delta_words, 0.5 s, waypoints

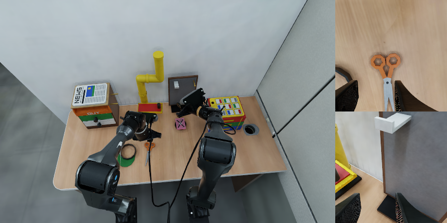R 56 763 561, -54 47 70, 79 0 61, 40. L -121 817 388, 5 99 11, 99 -4 -13, 42. Camera 916, -2 83 55, 100 2 0

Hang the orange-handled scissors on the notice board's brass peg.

R right 1 away 3 tipaway 0 open 1 L right 5 down 15 near 27 tipnear 5 ccw 2 tipleft 2 open 1
